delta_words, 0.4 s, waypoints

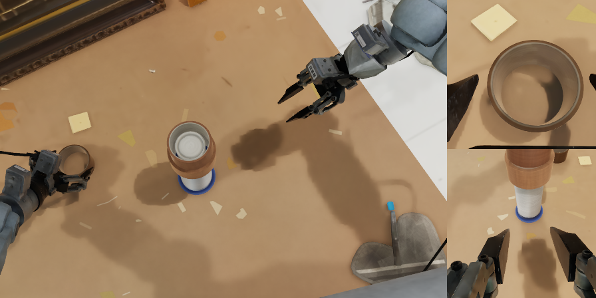R 126 922 382, -69 67 -27, -37 0 93, 42. L -357 1150 348, 28 70 65, 92 0 -40, 101. Camera 1190, 0 95 31, 100 0 0

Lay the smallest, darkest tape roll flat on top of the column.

R right 0 tipaway 0 close 1 L down 14 tipaway 0 open 1
